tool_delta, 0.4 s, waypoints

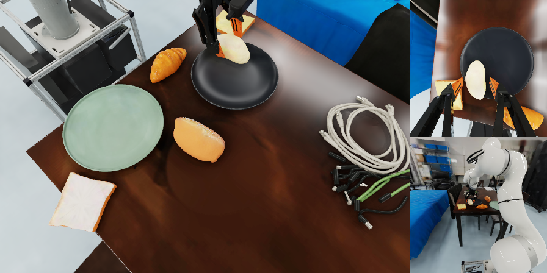R 72 590 607, 35 93 -11, -56 11 -82, 89. Camera 633, 0 89 46, 100 0 0

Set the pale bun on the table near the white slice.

R502498505500501500452
